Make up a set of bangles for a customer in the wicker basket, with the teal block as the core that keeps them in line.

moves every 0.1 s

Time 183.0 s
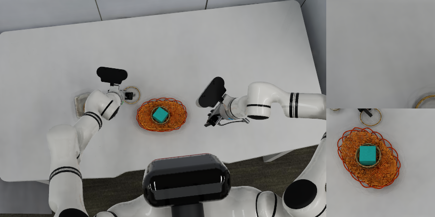C575 R541805327478596517561500579008e608706303 L465842359506591542599500487009e442734286

L499502500
L499502500
L501501500500500500494
L501501500500500500494
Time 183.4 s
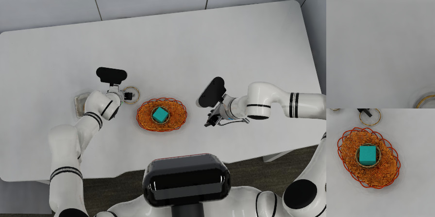C575 R541805327478596517561500579008e608706303 L465843359505591542599500487003e443734286

hold
hold
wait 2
L500496499
L500491499
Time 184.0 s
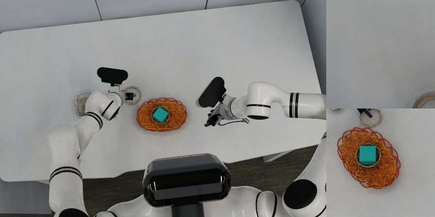C575 R541805327478596517561500579008e608706303 L466842358506591542599499487003e442734286

L497478501
L495467502
L500464492501508501498
L504466480501515501498
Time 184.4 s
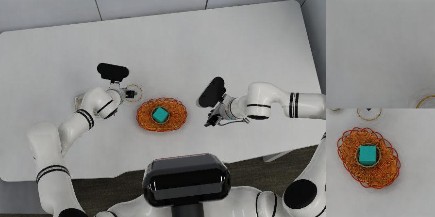C575 R541805327478596517561500579008e608706303 L468831357508591542598499483003e432728287

L507471470500518501498
L508474468500518501498
L510475467500518501498
L510476468501518501498e477487489
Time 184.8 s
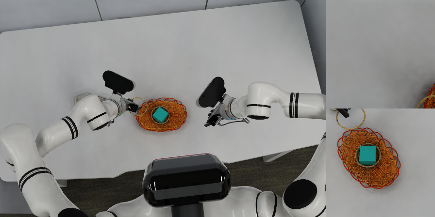C575 R541805327478596517561500579008e608706303 L474820343519591538590499457003e420721284

L508479473501515501498e482490490
L507483476500512501498
L504488484500509501498
L502491490500506500498
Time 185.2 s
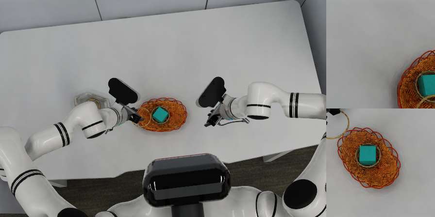C575 R541805327478596517561500579008e608706303 L478813333526591533580499440003e414717282

L499495496
L499498500
hold
hold
L503504503501500502498
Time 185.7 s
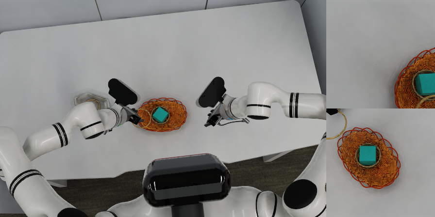C575 R541805327478596517561500579008e608706303 L478812332526591533579500439003e414716282

L507507505502500503498
L509506503
L508507503501500502498
L508508505502500502498
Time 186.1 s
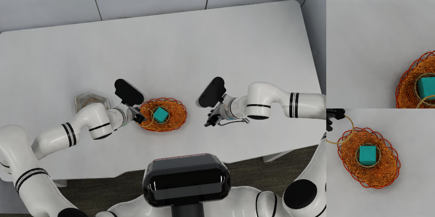C575 R541805327478596517561500579008e608706303 L481815334524591535579503439003e417719283

L510508504502501502498
L510508504501500502498
L510509505501500502498
L510508505502500502498
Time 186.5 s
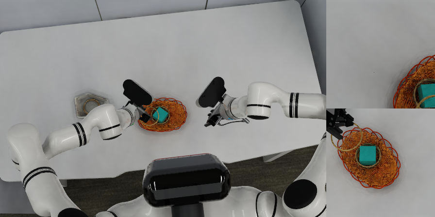C575 R541805327478596517561500579008e608706303 L485818336521590537579507439003e423723285

L509508504502500502498
L510507504502500502498
L509507505501500502498
L506505503
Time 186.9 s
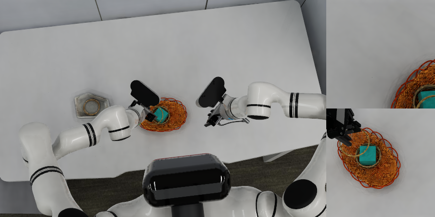C575 R541805327478596517561500579008e608706303 L489821337519590539579510439003e428726286

L505504503501500502498
L506505503
L507505503501500502497
L506505503
